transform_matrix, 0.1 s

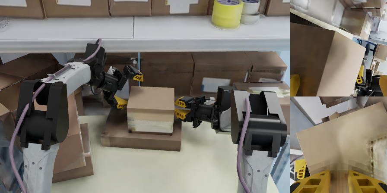R 502 -123 141, 51 84 -17, -34 2 -94, 19. L 528 37 189, 34 -75 -56, 26 -50 83, 94. Camera -248 -24 740, 80 2 -60, 2 -100 0
right matrix: 0.786 -0.343 0.514 0.502 -0.542 0.018 0.840 -0.123 -0.298 -0.939 -0.172 0.141; gripper: 0.019
left matrix: 0.904 0.258 0.340 0.528 0.426 -0.499 -0.754 0.037 -0.024 0.827 -0.561 0.189; gripper: 0.094

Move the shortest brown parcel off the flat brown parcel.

right matrix: 0.807 -0.351 0.474 0.497 -0.502 0.014 0.865 -0.113 -0.310 -0.936 -0.164 0.172; gripper: 0.020
left matrix: 0.931 0.245 0.269 0.511 0.356 -0.461 -0.813 0.014 -0.076 0.853 -0.517 0.235
